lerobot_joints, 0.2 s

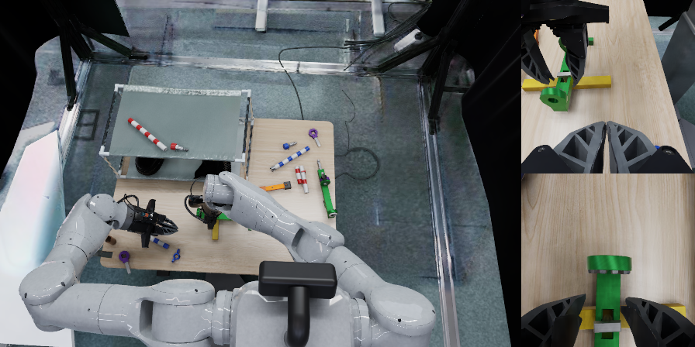R joints -48 -112 24 -45 -19 51 53, 340 245 49, -1 28 -96, 100 0 -1, 37. L joints 71 -9 -34 -78 -33 -30 -63, 269 346 103, 0 -71 -71, -100 0 0, 0. Camera -23 53 1304, 38 2 -92, 5 -100 0
{"right_j1.pos": -47.7, "right_j2.pos": -111.7, "right_j3.pos": 24.4, "right_j4.pos": -44.9, "right_j5.pos": -19.5, "right_j6.pos": 50.7, "right_j7.pos": 53.1, "right_grip.pos": 46, "left_j1.pos": 71.4, "left_j2.pos": -9.2, "left_j3.pos": -34.3, "left_j4.pos": -77.6, "left_j5.pos": -33.4, "left_j6.pos": -30.2, "left_j7.pos": -63.4, "left_grip.pos": 0}

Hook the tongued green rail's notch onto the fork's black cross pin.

{"right_j1.pos": -46.8, "right_j2.pos": -104.1, "right_j3.pos": 20.3, "right_j4.pos": -60.2, "right_j5.pos": -21.0, "right_j6.pos": 56.6, "right_j7.pos": 58.9, "right_grip.pos": 48, "left_j1.pos": 71.4, "left_j2.pos": -9.2, "left_j3.pos": -34.3, "left_j4.pos": -77.6, "left_j5.pos": -33.4, "left_j6.pos": -30.3, "left_j7.pos": -63.4, "left_grip.pos": 0}
